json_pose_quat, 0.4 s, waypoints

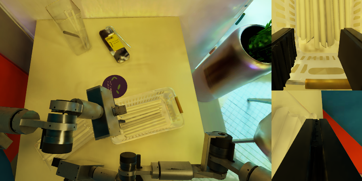R 162 233 65, 24 88 -41, 11 40 91, 0. L 301 -13 155, 9 -31 -95, -99 -16 -4, 40. Camera 190 -35 750, 32 -8 -94, -9 -99 5
{"right": {"position": [0.162, 0.233, 0.065], "rotation": [0.073, 0.113, 0.832, 0.538], "gripper": 0.000}, "left": {"position": [0.301, -0.013, 0.155], "rotation": [0.092, 0.750, -0.641, 0.136], "gripper": 0.040}}

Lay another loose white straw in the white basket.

{"right": {"position": [0.163, 0.231, 0.063], "rotation": [0.072, 0.118, 0.837, 0.530]}, "left": {"position": [0.285, 0.112, 0.145], "rotation": [0.061, 0.879, -0.458, 0.117]}}
